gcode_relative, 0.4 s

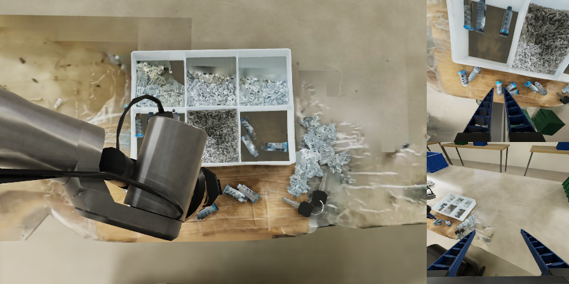R 241 -413 239, 75 31 -59, 39 -92 0, 101. L 230 47 34, 0 0 -100, 24 -97 0, 20. Camera 190 -2 893, 15 0 -99, 2 -100 0

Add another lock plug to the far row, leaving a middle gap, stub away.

T2 G91 G1 X-0.4 Y0.2 Z-13.9 A0.0 B-0.1 C0.7 S19.3
